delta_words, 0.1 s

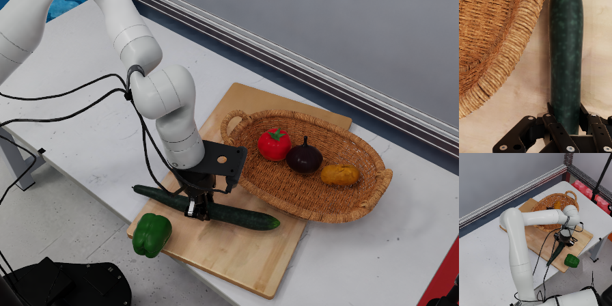R -53 928 645, 14 99 6, -28 10 -95, 35. Camera 971, 0 75 66, 100 0 0

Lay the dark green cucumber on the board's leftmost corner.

R left 5 up 33 near 10 tipaway 0 close 35
